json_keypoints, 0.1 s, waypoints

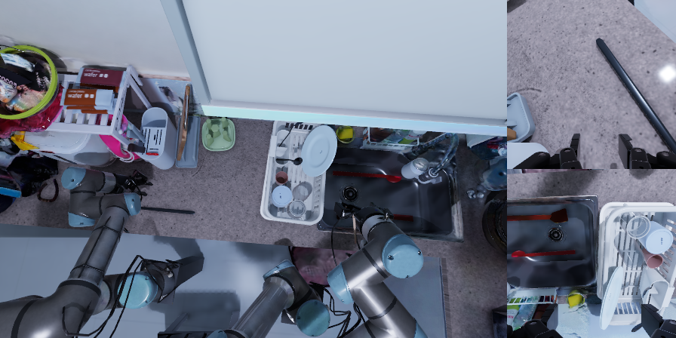R 377 -357 614, 46 3 -89, -2 100 2, 88. L 367 405 297, 10 -46 -88, -87 38 -30, 45. Camera 231 -67 1472, 23 3 -97, 14 -99 0
{"right": {"points": [320.9, -360.1, 720.7, 377.6, -410.6, 613.3, 375.4, -303.1, 615.5]}, "left": {"points": [355.0, 459.6, 403.3, 338.7, 417.3, 287.5, 395.1, 392.5, 306.7]}}

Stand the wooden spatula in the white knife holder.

{"left": {"points": [287.1, 524.3, 352.4, 258.9, 466.1, 246.2, 323.2, 465.7, 248.9]}}
